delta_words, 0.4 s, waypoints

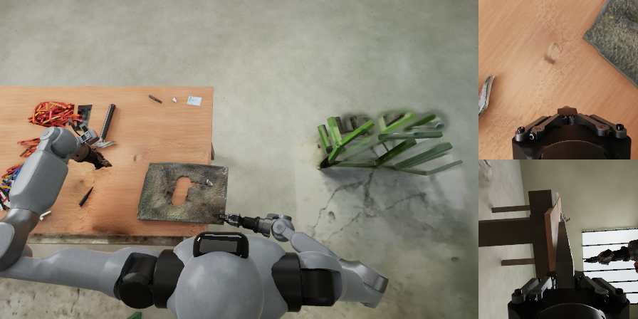R -123 1174 202, -98 2 21, -1 -100 6, 22. L -563 1080 400, 11 99 8, 60 0 -80, 0. Camera 1190, -2 93 37, 100 2 0

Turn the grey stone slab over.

R left 3 up 77 away 16 tipnear 14 tipleft 3 close 22 L tipaway 0
